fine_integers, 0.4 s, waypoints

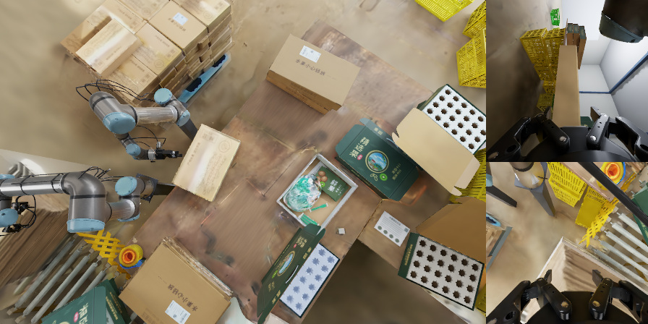R -369 -596 471, -11 -7 -99, 22 -98 5, 87. L 180 -4 189, 95 32 -4, 4 2 100, 87. Camera 689 -138 1547, -5 16 -99, 95 30 0
-36867,-59595,47074,30603,3320,-1738,8713,17967,-365,18883,10549,14849,14165,8675

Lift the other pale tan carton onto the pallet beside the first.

-36875,-59597,47082,30603,3316,-1737,8708,25984,2294,17878,10568,14317,14274,8760
